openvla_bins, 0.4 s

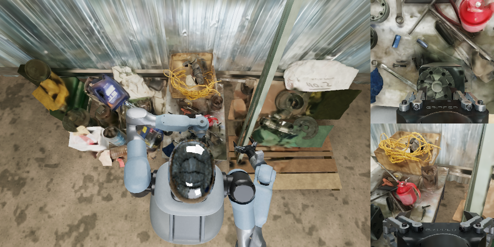R 362 102 1174, -18 -54 82, 97 -23 6, 104. L 85 110 1283, 0 35 94, 100 -4 2, 39. Camera 1388, 0 -35 -94

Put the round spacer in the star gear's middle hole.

128 128 128 128 128 128 255 128 129 130 130 127 127 14
